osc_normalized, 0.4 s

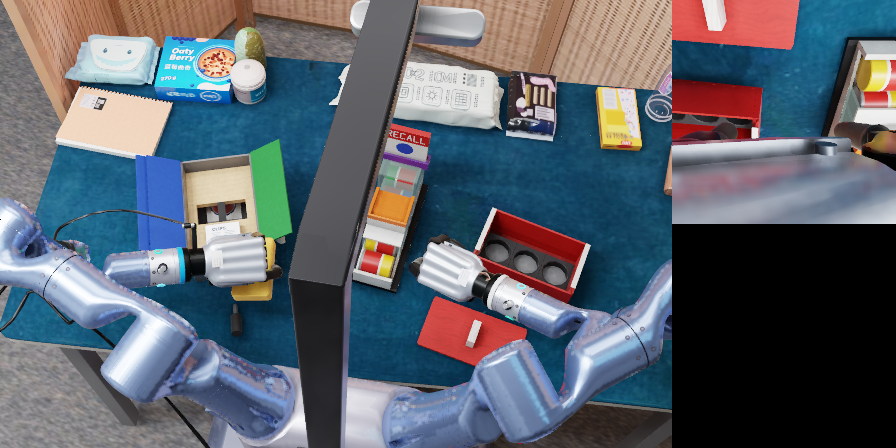R 318 -149 155, 42 -6 -91, 15 99 0, 76, tips -23 59 137, -29 153 136, -29 83 76, -47 87 73, -63 88 64. L 269 189 152, 19 -10 -98, 10 -99 12, 57, tips 33 71 137, 38 147 134, 36 85 76, 53 87 71, 71 91 66. Camera -339 -48 1463, 48 7 -87, 15 -99 0

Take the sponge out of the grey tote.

[0.000, 0.000, 0.000, 0.000, 0.000, 0.000, -0.65, 0.000, 0.000, 0.000, 0.000, 0.000, 0.000, 0.000, 0.000, 0.000, 0.000, 0.000, 0.000, 0.000, 0.000, 0.000, -0.081, -0.130, -0.206, 0.042, 0.007, -0.051, -0.03, 0.000, 0.000, 0.000, 0.000, 0.000, 0.000, 0.000, 0.000, 0.000, 0.000, 0.000, 0.000, 0.000, 0.000, 0.000]
